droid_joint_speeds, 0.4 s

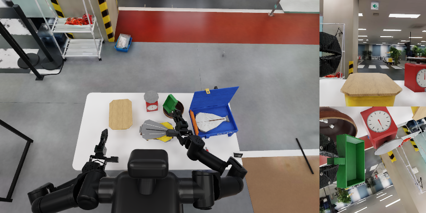R joints -20 -51 54 -116 13 34 -18, 558 -168 176, 95 25 -18, 26 -34 90, 14. L joints 27 65 -31 -124 -35 39 39, 411 305 163, 99 -10 0, -1 -1 -100, 0. Camera -88 -32 1374, 49 -2 -87, 0 -100 2

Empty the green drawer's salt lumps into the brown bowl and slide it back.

[0.49, -0.29, -0.27, -0.48, -0.42, -0.01, -0.33, 1.00, 0.00, 0.00, 0.00, 0.00, 0.00, 0.00, 0.00, 1.00]
